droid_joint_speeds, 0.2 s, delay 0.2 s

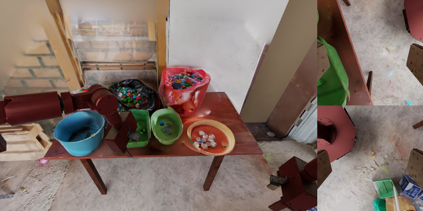R joints 148 -60 -90 -93 53 133 -42, 426 -384 130, -4 27 -96, 85 -49 -17, 74. L joints -26 84 20 -65 -114 64 53, 606 120 179, 2 -25 -97, -96 27 -9, 74. Base. Head 0 38. Camera 221 4 710, 78 1 -63, 0 -100 -2

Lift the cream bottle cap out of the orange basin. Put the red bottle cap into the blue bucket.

[0.00, 0.00, 0.00, 0.00, 0.00, 0.00, 0.00, 0.00, 0.00, 0.00, 0.00, 0.00, 0.00, 0.00, 0.00, 0.00, 0.047, 0.020, -0.01, 0.00, 0.00]
